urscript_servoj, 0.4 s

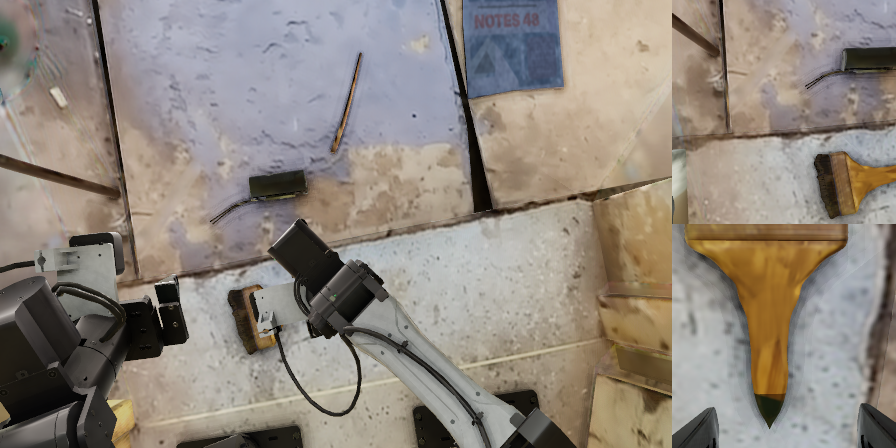R joints 38 95 68 -55 -12 -60, 234 36 92, -2 25 -97, 99 16 2, 61. L joints 12 76 99 -84 7 12, 272 229 320, 50 -1 -87, -2 -100 0, 98. Camera 244 -6 963, 10 -1 -99, -15 -99 -1
servoj([0.6644, 1.6593, 1.1897, -0.9578, -0.2100, -1.0534]) # right
rq_move(97) # right
servoj([0.2092, 1.3241, 1.7346, -1.4720, 0.1162, 0.2026]) # left
rq_move(0) # left

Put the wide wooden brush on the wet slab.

servoj([0.7138, 1.7888, 1.0289, -0.6945, -0.2044, -1.0105]) # right
rq_move(120) # right
